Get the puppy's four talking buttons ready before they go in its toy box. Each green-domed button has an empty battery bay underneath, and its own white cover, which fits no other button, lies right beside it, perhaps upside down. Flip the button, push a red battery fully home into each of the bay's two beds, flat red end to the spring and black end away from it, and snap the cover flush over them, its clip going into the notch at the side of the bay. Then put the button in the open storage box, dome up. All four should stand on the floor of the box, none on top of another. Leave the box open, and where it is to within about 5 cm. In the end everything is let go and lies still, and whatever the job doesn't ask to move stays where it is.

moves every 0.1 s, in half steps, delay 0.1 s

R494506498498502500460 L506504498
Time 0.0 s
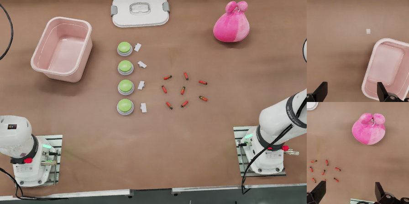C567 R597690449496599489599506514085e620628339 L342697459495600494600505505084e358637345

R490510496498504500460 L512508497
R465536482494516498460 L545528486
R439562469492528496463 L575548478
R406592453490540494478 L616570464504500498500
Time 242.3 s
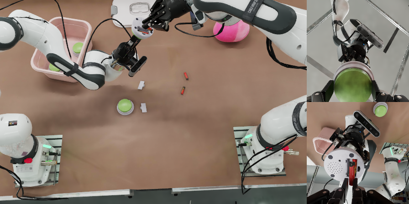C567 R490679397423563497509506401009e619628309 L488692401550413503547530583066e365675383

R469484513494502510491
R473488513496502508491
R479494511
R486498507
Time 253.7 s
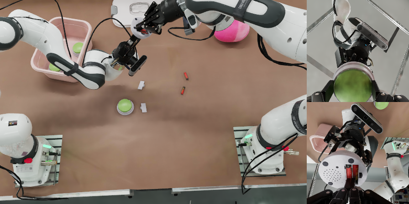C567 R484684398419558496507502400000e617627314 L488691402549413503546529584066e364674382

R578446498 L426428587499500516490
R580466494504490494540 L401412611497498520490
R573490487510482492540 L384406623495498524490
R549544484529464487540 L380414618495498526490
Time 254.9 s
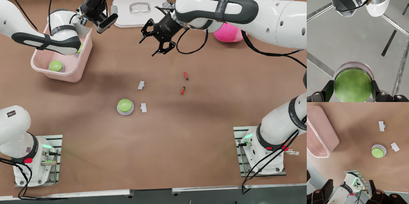C567 R491719396438575477575547454064e610628331 L465660429561421498544532584066e349649362

R469640517575390486500 L473528527490494504490
R469640517573388482500 L475524523492494504490
R467640516571384479500 L479516515494496504490
R467640518565380473500 L490508508
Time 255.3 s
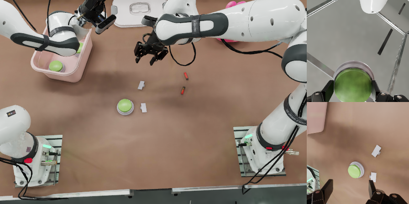C567 R487744395459589479587545522064e600633345 L462663432561421503542536584066e348649362

R467640520560378469500
R469636527552384466500 L506498496
R472632535544392466500 L506496494
R480624539534418470500 L506496496
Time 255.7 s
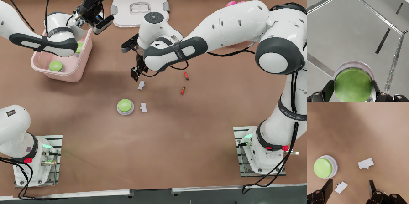C567 R483769393484598488558519580064e586643355 L461664433562422505541537583066e348649362

R488614541525440473500 L504498498
R498572546519466481500 L504500500
R502532546515482487500
R504494548512494493500e498510510
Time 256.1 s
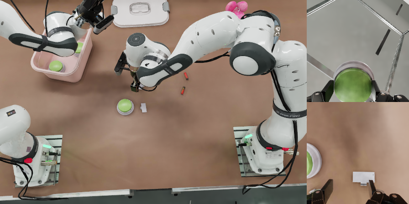C567 R480790392497600495530505595064e574655360 L461664432563422504541537583066e348648361

R506470546510498494500e510494506
R510462543510500496500
R512464537508502496500
R514466533506502496500
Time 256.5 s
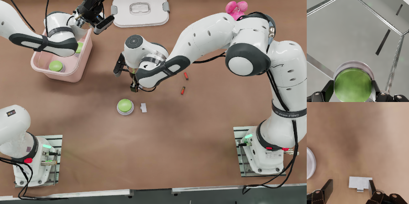C567 R479791394498600497528503596064e572657361 L462664432563422504541537583066e348648361

R515468531506504496500
R515470527506504496500
R511474517504504496500
R508484504
